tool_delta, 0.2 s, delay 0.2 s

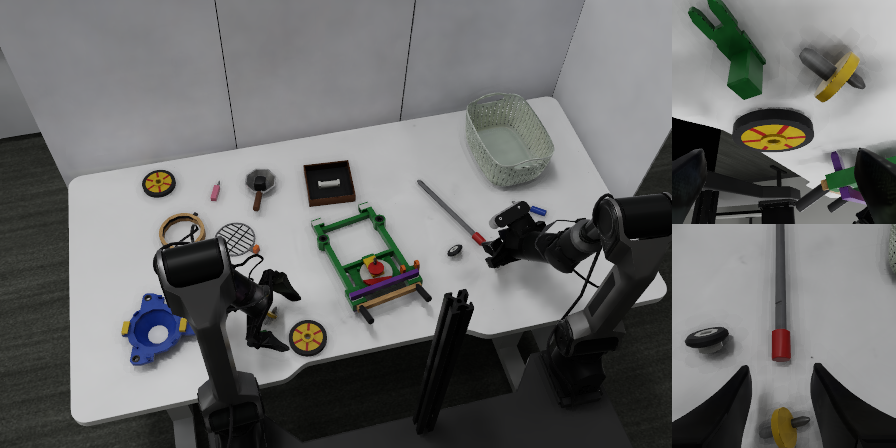R 329 1178 804, -38 72 59, 81 -6 59, 39. L -92 1180 618, 64 76 -9, 17 -3 99, 99. Camera 1231, 0 81 58, 100 0 0

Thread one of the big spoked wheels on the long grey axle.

R500500500500500500501 L497490502500491493501
